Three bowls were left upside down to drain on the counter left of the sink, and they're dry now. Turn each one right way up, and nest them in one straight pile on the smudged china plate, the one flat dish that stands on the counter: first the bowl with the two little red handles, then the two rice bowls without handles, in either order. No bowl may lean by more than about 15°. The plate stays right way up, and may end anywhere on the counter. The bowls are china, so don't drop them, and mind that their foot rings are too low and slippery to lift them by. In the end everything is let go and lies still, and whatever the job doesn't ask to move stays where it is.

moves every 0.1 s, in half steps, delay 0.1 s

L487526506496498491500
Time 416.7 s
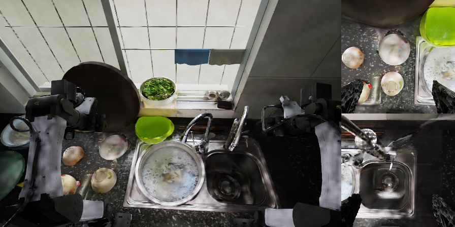C548 R598630345500590544600503495094 L422631351502590544600499497094

L476554512492494481500
L468576517488492472500
L479558519493498476500
L482554520496500473500
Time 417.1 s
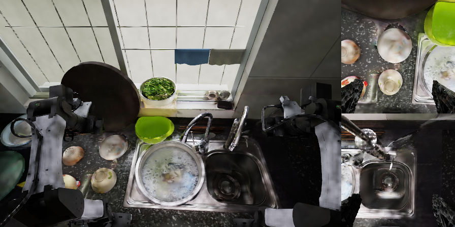C548 R598630345500590544600503495094 L418639351506592539600491504094

L480554517498498470500
L475560513497496468500
L473570514495496465460
L474570516496496463460
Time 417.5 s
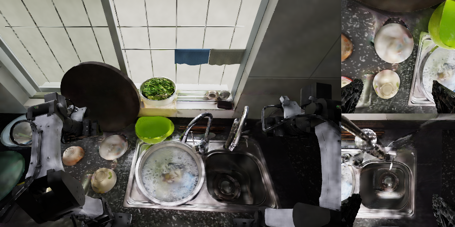C548 R598630345500590544600503495094 L413649353517592535597478511085

L478564513499496464473
L476566512501496463471
L478566511502494462474
L482562510501496463488
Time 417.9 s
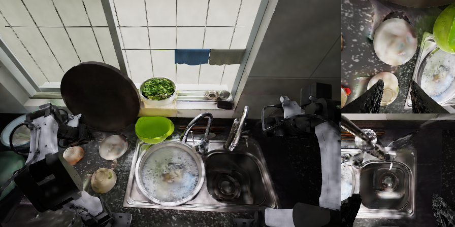C548 R598630345500590544600503495094 L406660354529590533591464518033

L482566510502494462500
L485568510501494460500
L487564506502494462500
L491568509501492460500
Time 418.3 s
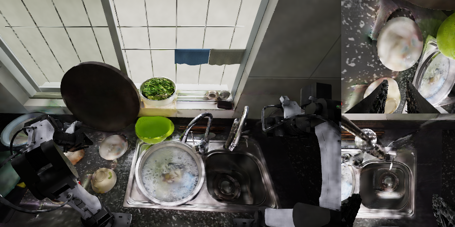C548 R598630345500590544600503495094 L401672355541585533583450525027

L497568510503492459500
L497566510504492461500
L504560509502490462500
L510546508501490467500
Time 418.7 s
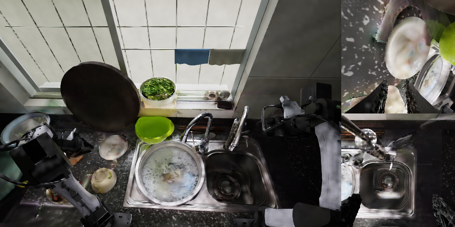C548 R598630345500590544600503495094 L398684357553578534572438531027

L513534508501492470500
L513526505500492473500
L513516501500492476500
L513510501499492478500
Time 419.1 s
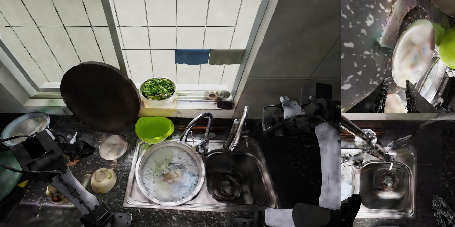C548 R598630345500590544600503495094 L397691358559573535566432533027

L514510500499492478500
L516514499497492478500
L518516497496492476500
L512506496496494483500
